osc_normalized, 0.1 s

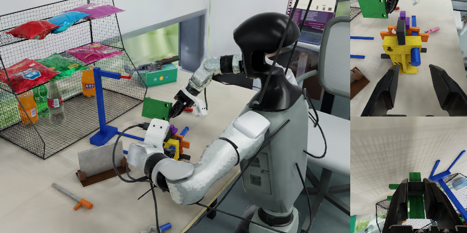R 386 -153 65, 46 38 -80, -8 92 38, 22. L 243 96 106, 17 -84 -51, -98 -19 0, 44. Camera -261 819 710, 48 -73 -49, -84 -55 0

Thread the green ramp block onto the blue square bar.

[-0.013, 0.004, 0.010, 0.072, 0.019, -0.084, 1.00, 0.001, -0.003, 0.005, 0.001, -0.001, -0.012, -0.08]
